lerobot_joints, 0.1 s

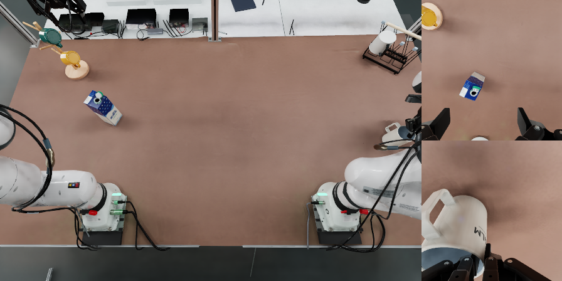R joints -31 25 -15 -118 -15 118 -32, 283 -920 88, -50 3 -87, -7 -100 0, 12. L joints 1 -2 -6 -87 0 83 -9, 526 495 516, -2 0 -100, 8 -100 0, 89. Camera -101 13 1035, 36 2 -93, 0 -100 -2
{"right_j1.pos": -31.2, "right_j2.pos": 24.9, "right_j3.pos": -15.0, "right_j4.pos": -118.2, "right_j5.pos": -15.0, "right_j6.pos": 117.6, "right_j7.pos": -31.6, "right_grip.pos": 14, "left_j1.pos": 1.0, "left_j2.pos": -1.8, "left_j3.pos": -5.8, "left_j4.pos": -87.0, "left_j5.pos": 0.1, "left_j6.pos": 83.3, "left_j7.pos": -8.7, "left_grip.pos": 100}

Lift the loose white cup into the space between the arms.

{"right_j1.pos": -31.3, "right_j2.pos": 25.5, "right_j3.pos": -14.9, "right_j4.pos": -117.4, "right_j5.pos": -14.8, "right_j6.pos": 117.5, "right_j7.pos": -31.7, "right_grip.pos": 0, "left_j1.pos": 1.0, "left_j2.pos": -1.8, "left_j3.pos": -5.8, "left_j4.pos": -87.0, "left_j5.pos": 0.1, "left_j6.pos": 83.3, "left_j7.pos": -8.7, "left_grip.pos": 100}
